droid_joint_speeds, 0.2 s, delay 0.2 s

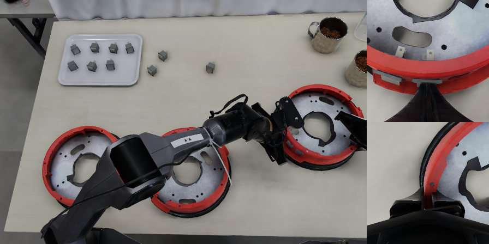R joints -16 103 -53 0 45 23, 282 -377 56, -3 -1 -100, 62 78 -3, 9. L joints -56 132 -98 -14 32 23, 294 -178 62, 19 -48 -86, -93 -36 0, 1. Camera 0 1 853, 38 8 -92, 6 -100 -7

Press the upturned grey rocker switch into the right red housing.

[0.00, 0.00, 0.00, 0.00, 0.00, 0.00, 1.00, 0.01, -0.04, 0.11, -0.04, -0.06, 0.05, 0.98]
